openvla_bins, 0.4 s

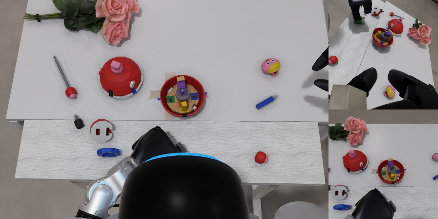R 286 -65 692, -79 11 60, -19 -98 -8, 15, tips -8 66 125, -12 89 122, -48 36 55. L -9 109 830, 1 24 97, 90 -42 9, 23, tips 18 69 123, 18 98 128, 51 47 52. Camera 845, -6 -35 -93

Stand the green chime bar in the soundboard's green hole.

128 128 128 128 128 128 58 128 128 128 128 128 128 128 128 128 130 132 137 129 126 131 77 128 128 128 128 128 128 128 128 128
